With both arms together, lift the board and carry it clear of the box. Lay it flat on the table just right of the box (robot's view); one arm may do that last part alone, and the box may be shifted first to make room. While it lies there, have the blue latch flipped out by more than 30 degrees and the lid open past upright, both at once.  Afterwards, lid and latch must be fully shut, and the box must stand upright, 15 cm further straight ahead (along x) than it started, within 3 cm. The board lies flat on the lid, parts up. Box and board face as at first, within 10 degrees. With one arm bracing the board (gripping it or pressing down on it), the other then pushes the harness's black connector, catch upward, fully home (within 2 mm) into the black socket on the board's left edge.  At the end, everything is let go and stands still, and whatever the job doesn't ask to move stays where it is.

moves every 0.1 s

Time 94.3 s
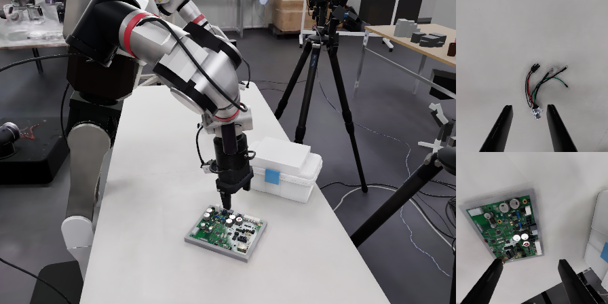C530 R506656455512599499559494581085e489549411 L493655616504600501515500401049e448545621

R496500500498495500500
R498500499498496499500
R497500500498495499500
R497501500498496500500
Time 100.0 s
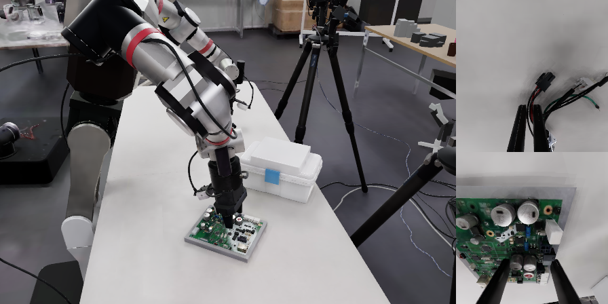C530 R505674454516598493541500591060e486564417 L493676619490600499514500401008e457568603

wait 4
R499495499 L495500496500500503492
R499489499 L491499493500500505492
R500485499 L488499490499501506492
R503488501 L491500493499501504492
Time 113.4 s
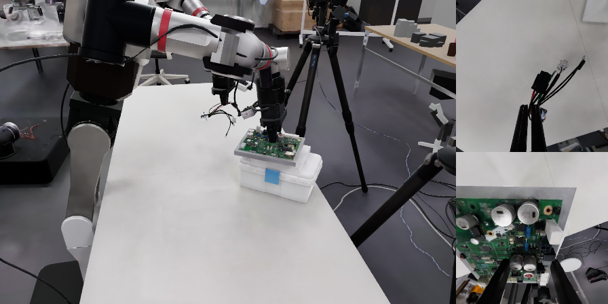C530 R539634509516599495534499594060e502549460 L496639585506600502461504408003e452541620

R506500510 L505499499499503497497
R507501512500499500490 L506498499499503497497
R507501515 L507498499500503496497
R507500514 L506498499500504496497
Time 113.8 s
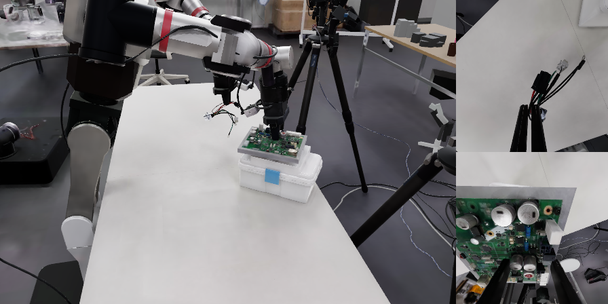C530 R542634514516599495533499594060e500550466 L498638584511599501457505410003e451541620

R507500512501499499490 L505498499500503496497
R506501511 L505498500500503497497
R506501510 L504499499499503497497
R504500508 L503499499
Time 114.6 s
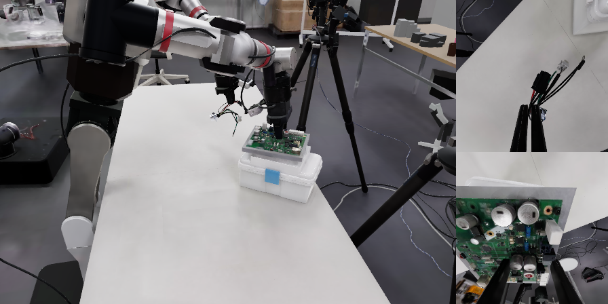C530 R545636518517599496533498594060e497552474 L503637584520598498449509414003e450540621

R500507501 L506498500500503496497
R499507501 L505498499500503497497
R499505501 L504498499499502498497
R499504501 L504498499499502498497
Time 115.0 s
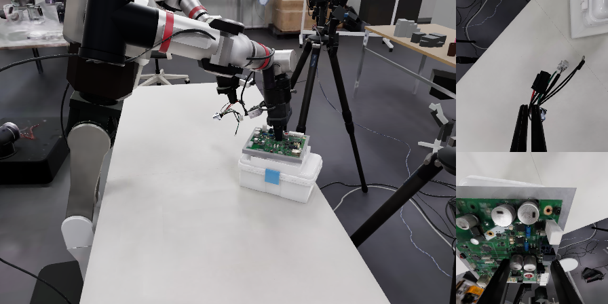C530 R546638519517598496533498594060e496553475 L505636583524597497446511416003e450540621

R499503500 L504499500500502497497
R499503500 L503499500500502497497
R500503500 L502499499
R500503500 L503499499499502498497
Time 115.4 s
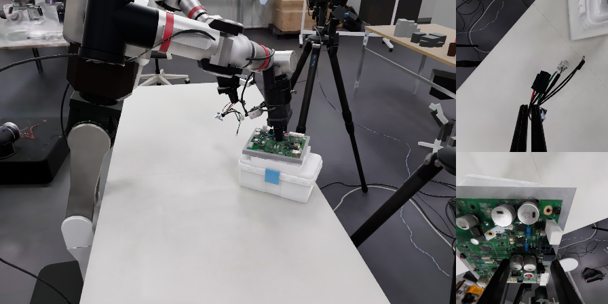C530 R546638519517598496533498594060e496553476 L506636583527596496444512418003e450540621

R498503501 L503499499
R499503500 L502499501500501498497
R499503500 L503499501
R499503500 L503499500500501499497
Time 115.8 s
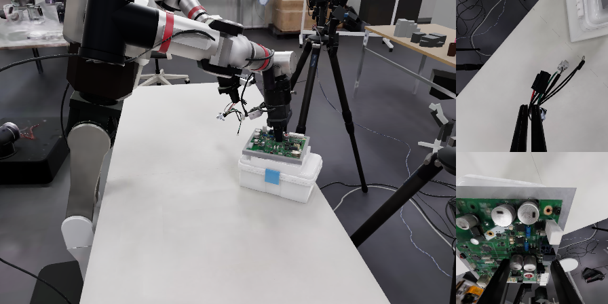C530 R545639519517599496533498594060e496554476 L507636583529596496443514419003e449540621

R499503501 L503499499500502498497
R500503500 L503499498499502498497
R499503500 L502499498499502498497
R499502500 L502499500
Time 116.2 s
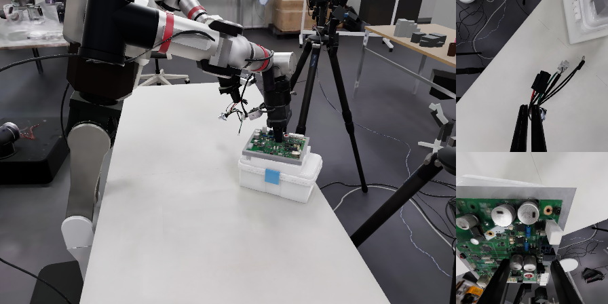C530 R545640519517599496533498594060e496554476 L509635583531595495441515421003e449540621

R499502500 L502499500500501499497
R499502500 L502499499
R500502500 L502499500
R499502500
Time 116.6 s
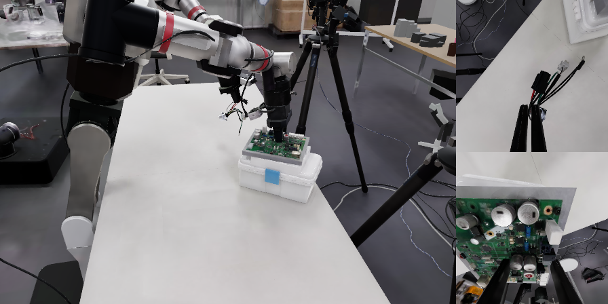C530 R546640519517598496533498595060e496554476 L509635583532595495441515421003e449540621

R499502500
R499502499
R499502499
R499502499
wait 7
R499502499500500501508 L506501499500504496497
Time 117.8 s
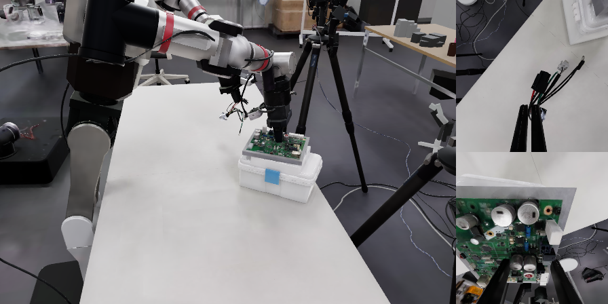C530 R546640519517599496532498595060e496554476 L510635582533594494440516422003e449540621

L512501498499508492497
L512502498499508492497
R499502500500500500514 L512502499500507492497
R499502500500500500514 L513503498500508492497
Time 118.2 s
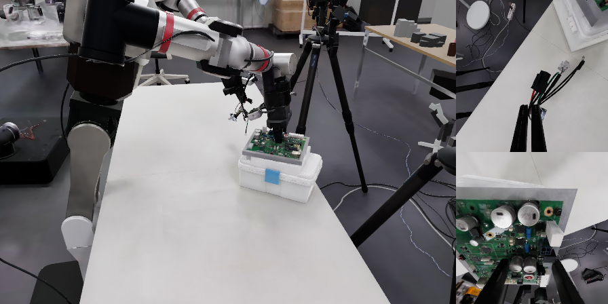C530 R545640519516599497532498595069e496554476 L516635581544589488433523429003e448541622

R500500499500500500509 L512503497500508492497
R500493499 L510503498500507493497
R501488499 L508503498499506495497
R502484500 L509502498499506495497
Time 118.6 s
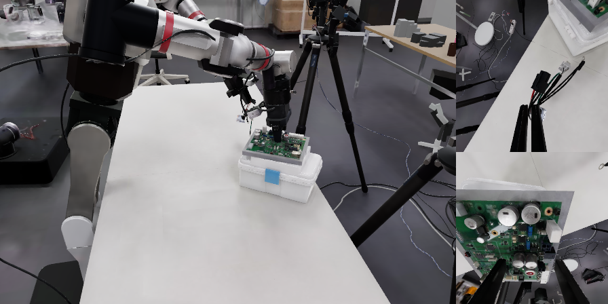C530 R545638519516599496532498595073e497553475 L521636580551584483429530436003e448543621

R502483501 L509502498500506494497
R502488501 L504503499500503497497
R500491500501503500500 L507502498500504496497
R498490499502507501500 L512502497500508493497
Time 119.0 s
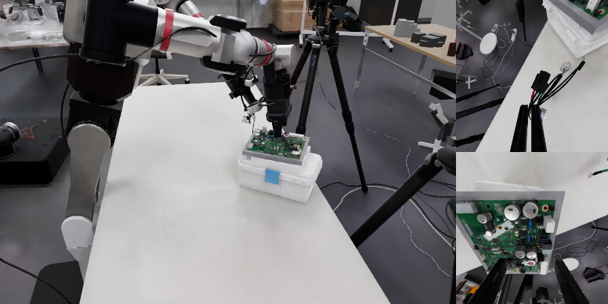C530 R545634518516599496535498593073e498551472 L524636580556580479427535441003e448545621

R499489500503507501500 L512503497499508492497
R498493500503509501500 L512503498499508492497
R497496498503511502500 L512503497500508492497
R497497498504511502500 L512503498500508492497
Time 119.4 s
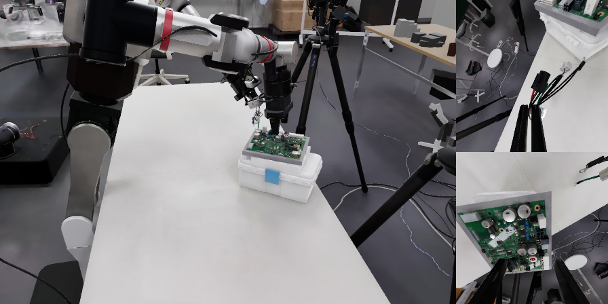C530 R544631518513599499548495587073e499549470 L530636578562573471425544450003e448549620

R497498498504512502500 L512503497499508492497
R496499498504512503500 L513503498499508492497
R496499498504511503500 L512503497500507493497
R497498497504511502500 L512503498500507493497
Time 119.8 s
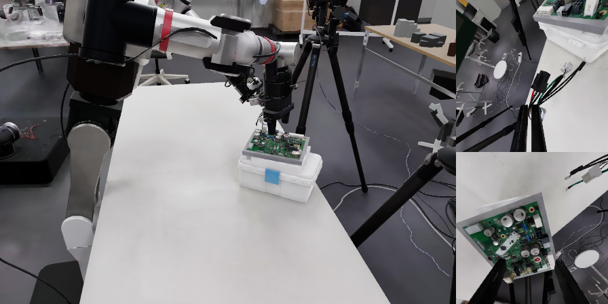C530 R542631517510599502561492579073e500549467 L535637577566566464425551457003e449552618

R496498498504512502500 L513503497499508492497
R496499498504511502500 L512503498500508492497
R496499499504511502496 L512503497500508492497
R497498498504512502500 L513503497500508492497
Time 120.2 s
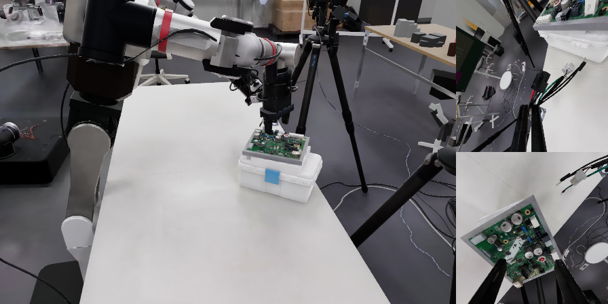C530 R540631516508599506575490565072e501549462 L541637576569556454428561466003e452558614

R497498498504511502500 L512503498500508492497
R497499498503510502500 L512502498500508493497
R497499499503510502500 L511502498500507494497
R497498499503509502500 L510502498500506494497
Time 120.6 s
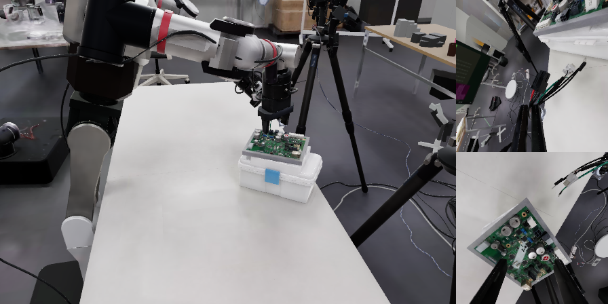C530 R539630516506599509584490553070e501550459 L546638575569548446432568474003e456562609

R498498498503508502500 L508503498500505494497
R499499499502504501500 L505502499500503497497
R497499499503508501500
R495498498505515502500
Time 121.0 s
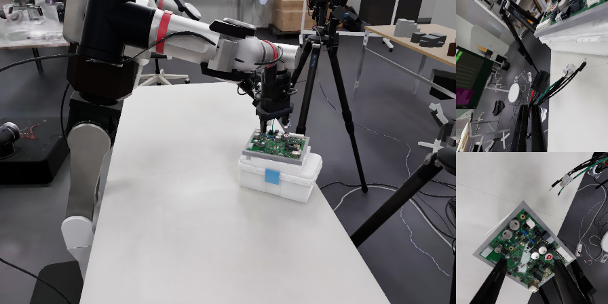C530 R537630515505599513591490541070e502550456 L548638575569545444434571476003e458565606

R496498496505517503495 L498502499
R496498497505516503495 L499501499
R497498499504510502500 L499501499
R498499498503508501500
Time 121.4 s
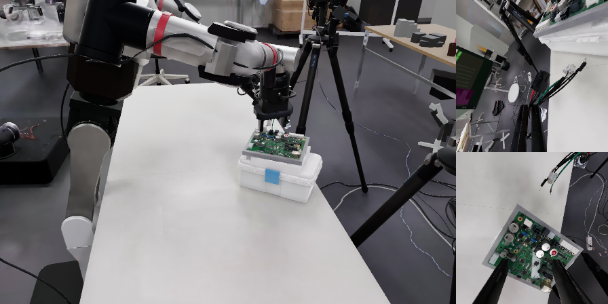C530 R536629514505598518597491522066e502550450 L548638575569546443434571476003e458565606

R497498498504511502500
R497498498503511502500
R498498498503510501500
R498498498503509501500
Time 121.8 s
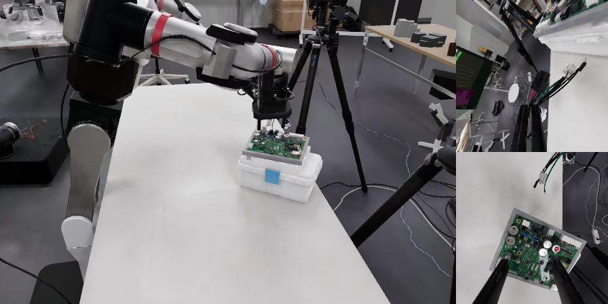C530 R534629513505598521600493506066e501551447 L548638575569546443434571476003e458565606

R498499497503509502500
R498499499503508501500
R499499499503507501495
R499498499502506501495
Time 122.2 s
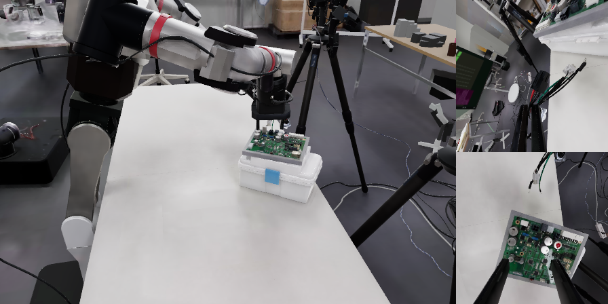C530 R533629513506597524600496495063e501551443 L548638575569546443434571476003e458565606

R499498498502507501500
R498499499502507501500
R498499498502507501500
R498498499503507501500
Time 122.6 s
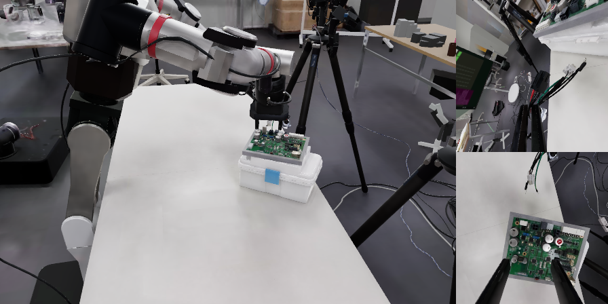C530 R532629512506596527599498484061e501551441 L548638575569546443433571476003e458565606

R499498498503507501500
R499499498502507501500
R499499499502507501500
R499498499502506501500
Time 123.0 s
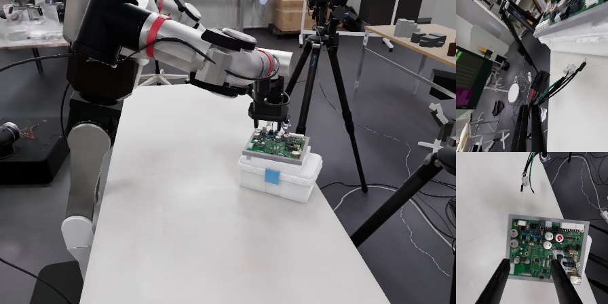C530 R531628512507595529597500474061e500552439 L548638575569546443433571476003e458565606

R500499499502503500500
hold
hold
hold
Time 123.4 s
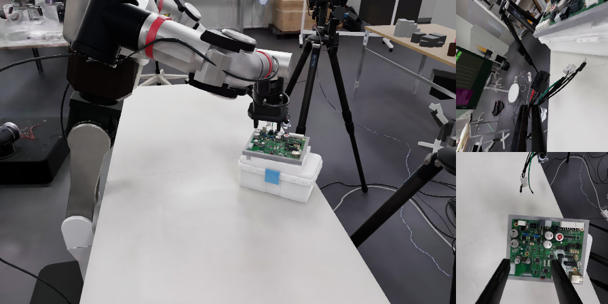C530 R531628512508595530596501473061e500552438 L548638575569546443433571476003e458565606

hold
R500502500 L498503495
R500506500 L496505490
R499509499499501500500 L495506487
R498509500 L495506488
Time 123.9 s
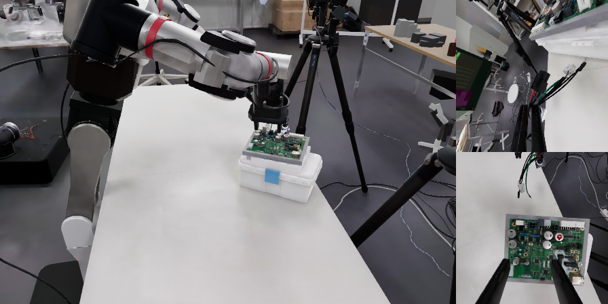C530 R532630512509595530596500472061e500553438 L546640571568546443433571477003e457566606

R498509500 L495506488
R498508500 L497504491
R498508500 L498504491
R498508500 L499504489500501500497
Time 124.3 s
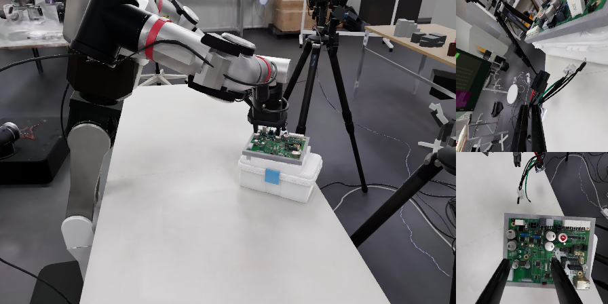C530 R531633512509595529596500471061e499554439 L544643566568546443433571477003e456568605

R499508499 L499505486
R499508500500501500500 L499505487
R499506501 L500502493
R498505500 L503501493
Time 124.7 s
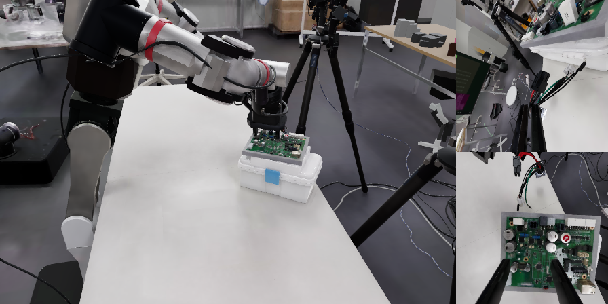C530 R531635512509595529596500470061e499556439 L544644562568546442433570477003e456569603

R499504500 L507500491
R499504500 L509499487
R499503501 L506499493
R499503501 L506499493
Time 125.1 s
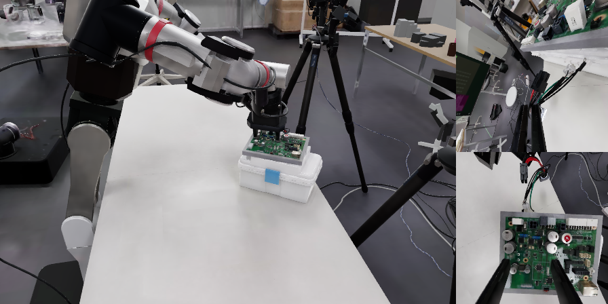C530 R531636512509595529595500470061e499556439 L546644558568546442433570477003e458570601

R499504501 L507500492
R499505500 L508499489
R499504500 L506500493
R499503500 L505500493
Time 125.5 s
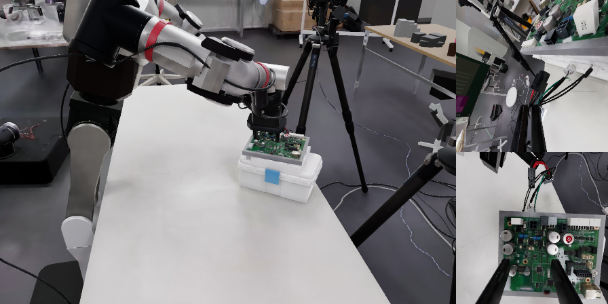C530 R531638512509595529595500470061e498557439 L548645554568546442433571477003e459571599

R499503501 L505500493
R499503500 L506499492
R499503500 L506499493
R499503500 L505500494
